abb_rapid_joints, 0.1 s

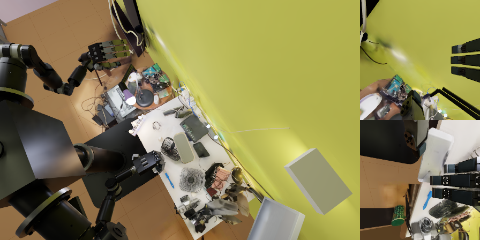R joints 82 -87 -127 -52 72 -62 -81, 232 -214 16, -15 -40 -91, -82 56 -11, 37, tips -105 -58 136, -128 -133 124, -77 -121 130, -55 -141 122. L joints -72 -79 -159 72 -138 -111 -36, 416 444 295, 78 2 -63, 63 -1 78, 114, tips -112 41 144, -161 174 130, -136 197 129, -109 216 121. Camera 393 -329 1278, 13 22 -97, 85 -52 0
T_ROB_R: MoveAbsJ [82.2,-86.8,-126.8,-51.7,72.2,-61.9,-80.8], vmax, fine, tool0;
T_ROB_R: g_MoveTo 37.5;
T_ROB_R: Set_thumb [-105.3,-58.5,136.1];
T_ROB_R: Set_index [-127.7,-132.6,123.5];
T_ROB_R: Set_middle [-77.0,-120.5,129.9];
T_ROB_R: Set_ring [-55.3,-140.5,122.3];
T_ROB_L: MoveAbsJ [-72.2,-78.7,-158.7,71.7,-137.5,-111.1,-35.9], vmax, fine, tool0;
T_ROB_L: g_MoveTo 114.0;
T_ROB_L: Set_thumb [-111.6,41.4,143.9];
T_ROB_L: Set_index [-160.7,174.1,130.0];
T_ROB_L: Set_middle [-135.9,196.6,129.2];
T_ROB_L: Set_ring [-109.4,215.7,121.3];

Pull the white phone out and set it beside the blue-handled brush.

T_ROB_R: MoveAbsJ [82.3,-86.9,-126.9,-51.3,72.1,-61.9,-80.5], vmax, fine, tool0;
T_ROB_R: g_MoveTo 60.7;
T_ROB_R: Set_thumb [-109.4,-58.9,135.5];
T_ROB_R: Set_index [-130.0,-136.0,127.9];
T_ROB_R: Set_middle [-92.4,-141.1,136.3];
T_ROB_R: Set_ring [-68.9,-160.3,129.0];
T_ROB_L: MoveAbsJ [-72.3,-78.8,-158.7,72.3,-137.5,-110.8,-36.3], vmax, fine, tool0;
T_ROB_L: Set_thumb [-111.6,41.3,144.0];
T_ROB_L: Set_index [-160.5,174.0,130.1];
T_ROB_L: Set_middle [-135.3,195.8,129.5];
T_ROB_L: Set_ring [-108.8,214.9,121.7];
